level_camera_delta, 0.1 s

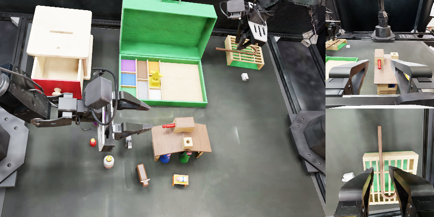R 375 628 619, -16 99 -1, 2 1 100, 24. L 70 542 279, 98 12 12, 13 0 -99, 40. Camera 700, 17 86 48, 98 -19 0

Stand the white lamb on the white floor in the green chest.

R524495474501497499501 L500500500500500500499
